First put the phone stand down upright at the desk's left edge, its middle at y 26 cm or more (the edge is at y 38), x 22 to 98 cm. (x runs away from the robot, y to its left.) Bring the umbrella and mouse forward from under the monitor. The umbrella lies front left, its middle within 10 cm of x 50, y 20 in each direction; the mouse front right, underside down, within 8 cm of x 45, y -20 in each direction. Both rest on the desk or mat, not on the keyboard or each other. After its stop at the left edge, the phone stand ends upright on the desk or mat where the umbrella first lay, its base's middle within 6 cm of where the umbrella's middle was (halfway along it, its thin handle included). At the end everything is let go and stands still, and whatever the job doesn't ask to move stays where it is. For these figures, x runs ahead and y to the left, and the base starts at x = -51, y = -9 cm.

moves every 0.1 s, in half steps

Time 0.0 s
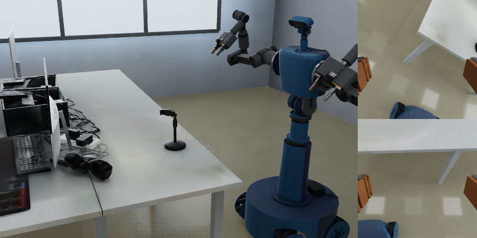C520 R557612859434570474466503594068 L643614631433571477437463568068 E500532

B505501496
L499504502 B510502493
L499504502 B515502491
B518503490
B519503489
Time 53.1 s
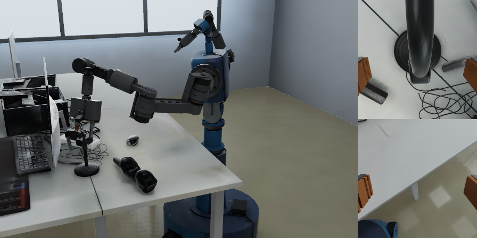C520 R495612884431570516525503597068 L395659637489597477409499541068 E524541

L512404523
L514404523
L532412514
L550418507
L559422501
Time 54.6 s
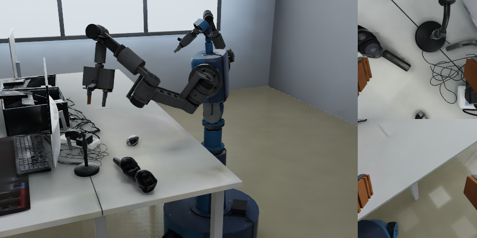C520 R495612884431570516525503597068 L410628641488597477409499542068 E524541

hold
hold
hold
hold
hold
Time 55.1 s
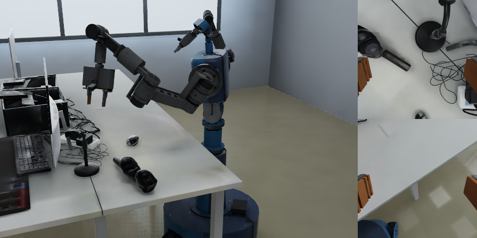C520 R495612884431570516525503597068 L410628641488597477409499542068 E524541

done
